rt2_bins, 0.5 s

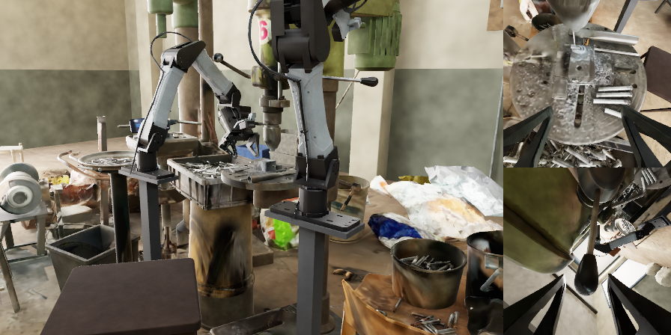R 198 -138 634, 22 95 -23, -70 -1 -72, 59. L 310 166 211, -15 -68 -72, -99 13 8, 97. Camera -733 -772 486, 73 64 -22, 66 -75 0

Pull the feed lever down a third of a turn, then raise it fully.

0 129 131 128 131 134 133 102 128 128 128 127 128 128 0
